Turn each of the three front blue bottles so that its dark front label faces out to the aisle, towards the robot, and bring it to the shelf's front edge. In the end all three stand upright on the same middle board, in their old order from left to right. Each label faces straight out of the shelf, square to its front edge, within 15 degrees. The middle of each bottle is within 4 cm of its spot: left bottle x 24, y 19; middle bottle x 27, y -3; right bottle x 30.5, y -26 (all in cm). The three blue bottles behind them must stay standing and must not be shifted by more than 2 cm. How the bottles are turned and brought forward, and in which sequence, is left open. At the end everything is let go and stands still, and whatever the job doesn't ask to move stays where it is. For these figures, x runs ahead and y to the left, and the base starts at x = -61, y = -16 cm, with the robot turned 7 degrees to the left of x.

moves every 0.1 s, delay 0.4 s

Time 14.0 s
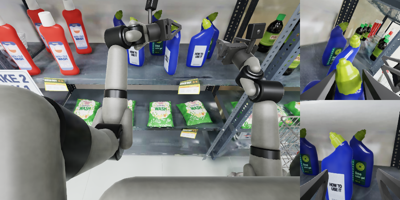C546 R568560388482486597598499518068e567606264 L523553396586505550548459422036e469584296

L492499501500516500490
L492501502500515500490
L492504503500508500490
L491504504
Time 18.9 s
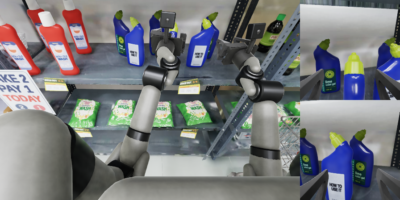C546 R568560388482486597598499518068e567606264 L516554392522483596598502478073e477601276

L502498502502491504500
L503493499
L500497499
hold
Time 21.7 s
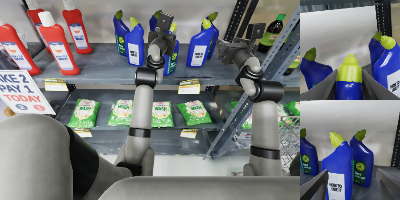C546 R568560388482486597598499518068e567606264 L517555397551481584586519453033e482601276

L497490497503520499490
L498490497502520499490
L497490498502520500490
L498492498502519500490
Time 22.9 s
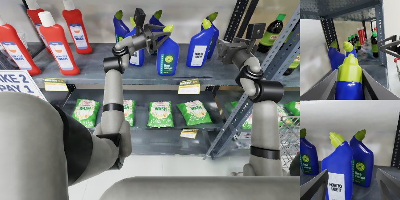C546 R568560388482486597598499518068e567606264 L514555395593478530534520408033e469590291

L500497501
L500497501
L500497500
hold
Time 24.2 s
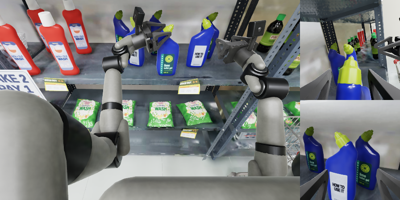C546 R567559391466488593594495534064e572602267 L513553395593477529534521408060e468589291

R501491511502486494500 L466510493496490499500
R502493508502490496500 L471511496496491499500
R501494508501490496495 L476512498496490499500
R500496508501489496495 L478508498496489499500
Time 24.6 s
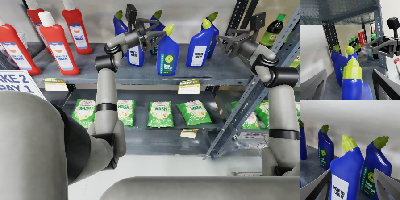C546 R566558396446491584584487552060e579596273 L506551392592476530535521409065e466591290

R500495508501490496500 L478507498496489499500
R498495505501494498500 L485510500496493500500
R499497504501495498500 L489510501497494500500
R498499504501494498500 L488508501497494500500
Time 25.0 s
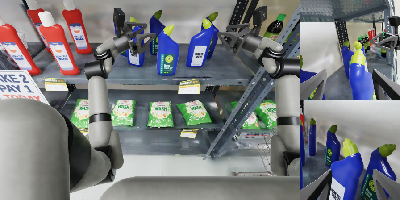C546 R567556399433493574574481565056e584589279 L496552390587475543548518414065e464596284

R500499504501494498500 L488508501497494500500
R500497503501495498500 L489508501497494500500
R500498503501496498500 L490508500497495500500
R500498503501496498500 L490508500497495500500
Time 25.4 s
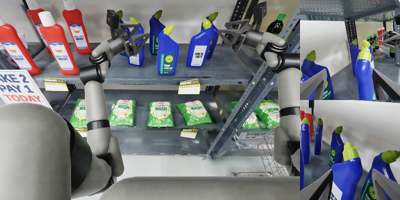C546 R566554401426494567567478571055e585584283 L490553390582475552557516419065e465599281

R500500503500495498500 L490508501497495500500
R499499503500497498500 L492507501497496500500
R499498502 L495506502498498500500
L497506502
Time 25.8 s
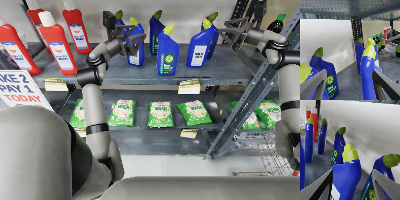C546 R566554403422495562562475575055e586580286 L487553389578475558562515423065e465600279

L498506501
L498504501
L498505501
L498504501
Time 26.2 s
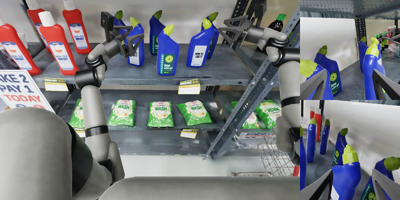C546 R566553403420495560559475577055e586578288 L485553389576476561565514425065e465601277

L499503500
hold
hold
hold
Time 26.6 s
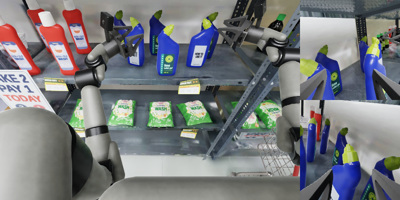C546 R566553404420496560559474577055e586578288 L485554390575476561565514425065e465601277

hold
R493501505
R486501510
R479499513
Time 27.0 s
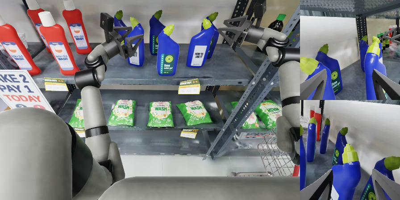C546 R566553404420496560559474577055e586577288 L484554390575476562565513426065e465601277

R477496514
R485496509
R488497508
R488500510
R486500508
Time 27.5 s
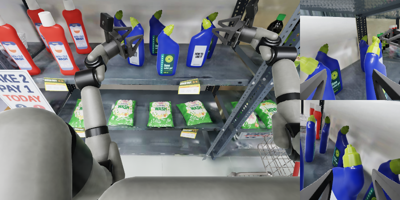C546 R561555407419497559558474577055e584576290 L484554390575476562565513426065e465601277

R490498506
R494499505
R495500504501500501460
R496499502501500501460
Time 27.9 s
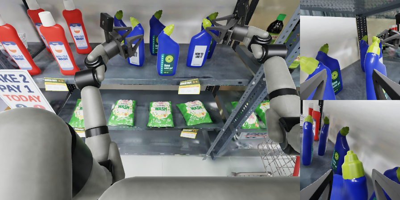C546 R556555411419497559558474577055e581574293 L484554390575476562565513426065e465601277

R497499500500500501461
R497499500500499501467
R498500500500500501467
R498499500500500501467
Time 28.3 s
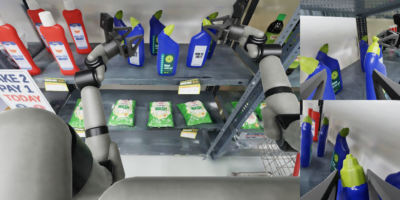C546 R554555412420496559558473577037e580574294 L484554390575476562565513426065e465601277

R498491500
R498482500
R499485499
R500486499
R500487499
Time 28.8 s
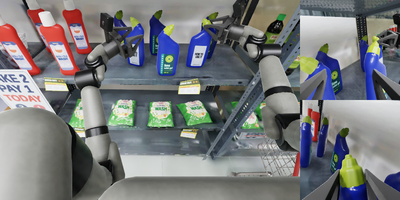C546 R554555413420496559558474577034e580573295 L484554390575476562565513425065e465601277

R500487499
R500487499
R500487499
R500488499
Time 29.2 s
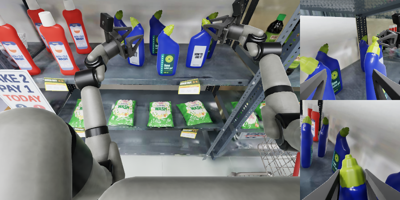C546 R553555413420498559558476578034e580573295 L484554390575476562565513425065e465601277

R500490500
R500492500
R501495500
R501498500
hold
R501498500
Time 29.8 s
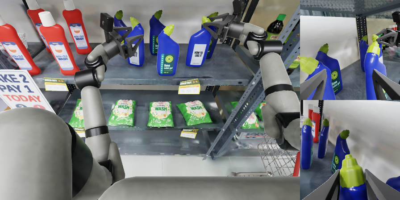C546 R553552413419497559558475578034e580573295 L484554390575476562565513425065e466601277

R502499498 L488501500498492499500
R502499495501501499490 L476501499497485498500
R505502492500507500490 L469501498497481498500
R507508491499512500490 L469502499497481498500
R510513488498516500490 L469501499498481497500
R512514487498519500490 L469501499498481497500
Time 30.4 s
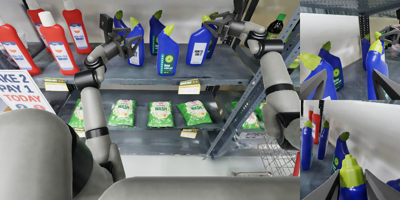C546 R552551412419496559557473577034e580574294 L482555390571478567570511429065e466602276

R515512486498520500490 L470502499497482497500
R516511487498520500490 L470501499497482497500
R516509487499519499490 L471500500498482497500
R516508489499518499490 L474500500499484497500
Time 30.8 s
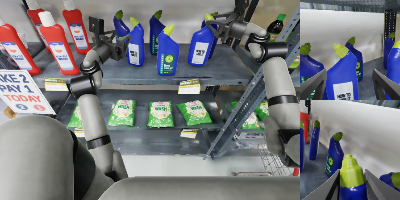C546 R555550407434495575573473563034e582583286 L468556389547479586588506453065e471605271

R511507493499512499490 L485500500499490497500e501501498
R510506493499513500490 L495499500499496498500e496501498
R511505492499517500490 L501497499
R505505495499511500490 L502496499
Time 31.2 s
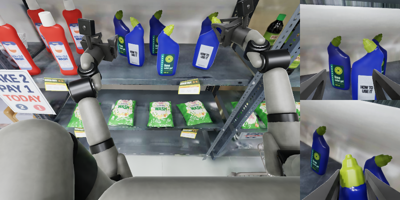C546 R560551402453495588586473544034e581590279 L457557389526481595597502474065e474606270

R500507497499511500490 L502496499
R503506497499517499490 L502497500
R500504497499519500490 L502497500
R499503498500519500490 L501498500
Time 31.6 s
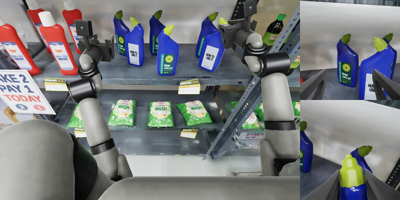C546 R565551399472496596593473526034e579594276 L454558389519483597598499480065e474606269

R499502499500519500490
R499499499500519500490
R499497499501520499490
R498499500500520499490
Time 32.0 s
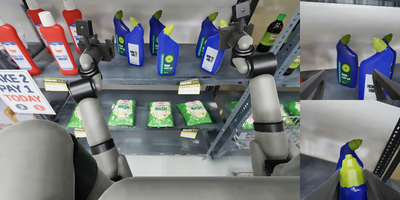C546 R566552398495497600596473504034e574596277 L454558389519482596598499480065e474606269

R498502501499519500490e457500513
R498500501500519500490e452498512
R496503500500517501490 Le494501498
R495508500499516500490 Le494501498
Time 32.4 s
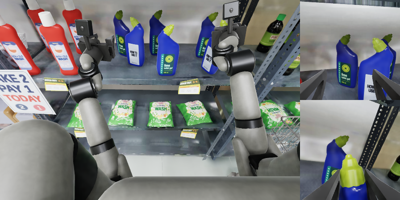C546 R566552398523496597593473477034e564596281 L454557389519482596598499480065e474606269

R496508499499510500490e456497500
R493511500499504501490
R494509501
R495506501
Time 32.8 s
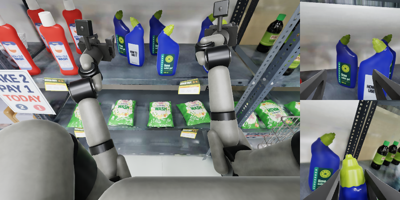C546 R567552398548496588584472453034e549595285 L454557389519482596598499480065e473606269

R496502500e490500497
R496502500e490500497
R496503501
R496503500
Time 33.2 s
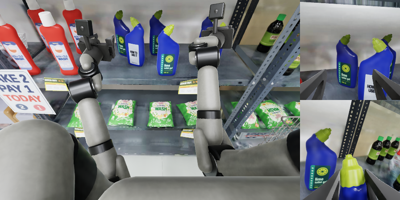C546 R567555398553497585581473448034e539595285 L454557389519482596598499480065e473606269

R496503501
R497502500
hold
hold
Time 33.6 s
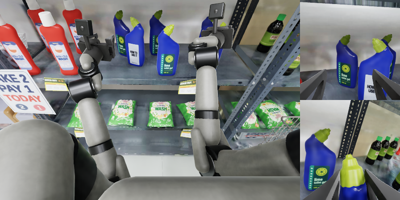C546 R567555397554497584580473447034e538594285 L454557389519482596598499480065e472606269

hold
hold
R500503500
R500505500
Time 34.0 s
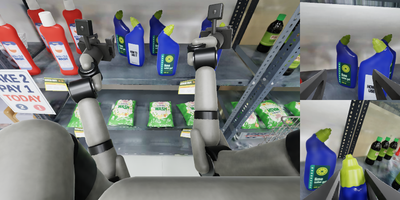C546 R566555397554496584580472447034e537595285 L454557389519482596598499480065e472606269

R500505500499500500526
R500503501499500500526e491500498
R500503501499500500522e491500498
R501507500
R503509499
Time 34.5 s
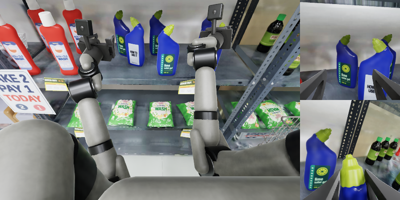C546 R566555397554496584580472447036e537594285 L454557389519482596598499480065e472606269

R503508500
R502505500
R497500493501495503517
R493494486502490505517
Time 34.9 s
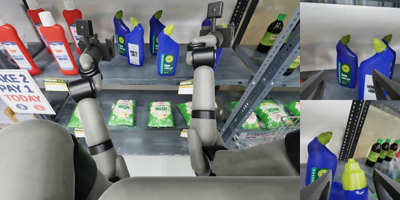C546 R565553397554495584580473447057e535594285 L454557389519482596598499480065e472606269

R495496487503485506509
R498501493502482507500e498511484
R502505495501482507500e497509486
R506504495501484508500
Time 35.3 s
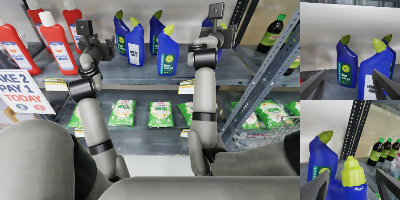C546 R565553396550495586583475450069e535596283 L454557389519482596598499480065e472606269

R504500497502484508500
R503500498501483508500
R503501499500483508500
R504500498500483509500
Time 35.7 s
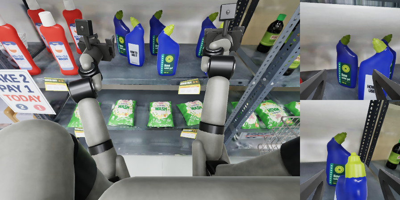C546 R564553393524497597596487476074e536600277 L454557389519482596598499480065e472606269

R503499499500483509500
R503495500500483508500
R501493501500483508500
R501494501499482508500
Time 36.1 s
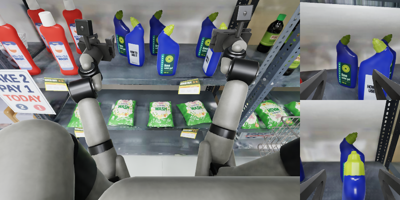C546 R565554392502498600600497498074e538601277 L454557389519482596598499480065e472606269

R500497502497482507500
R502497503497482507500
R501495503497482506500
R502495503497482506500e531488513
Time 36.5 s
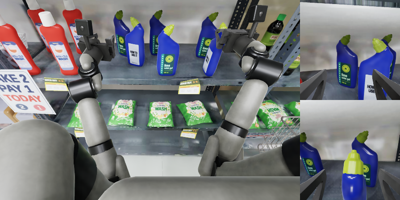C546 R566554392474498597596512526074e542599281 L454557389519482596598499480065e472606269

R501495502497482505500
R504497502496482504500
R503496502496481504500
R504495502496482503500
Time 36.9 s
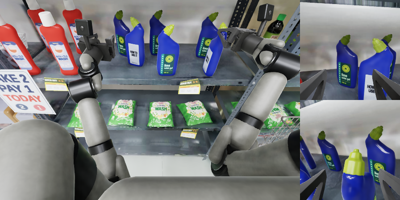C546 R566554393453499588586521546074e549595286 L454557389519482596598499480065e472606269

R503494503496482502500
R502495504496482503500
R501495504496482502500
R498494504497481501500e536464509
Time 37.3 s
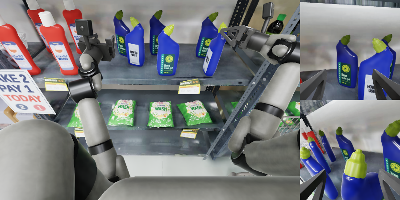C546 R566555394431500572569530566074e562589290 L454557389519482596598499480065e472606269

R498493502499489500500e525476504
R505493500
R503495500
R502497500
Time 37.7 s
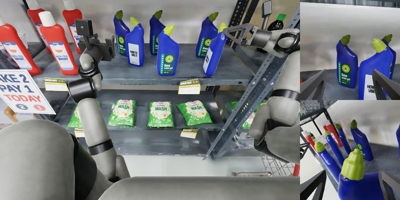C546 R566555395414501551548538579074e573580294 L454557389519482596598499480065e472606269

R502498500
R502497500
R502497500
R502499500
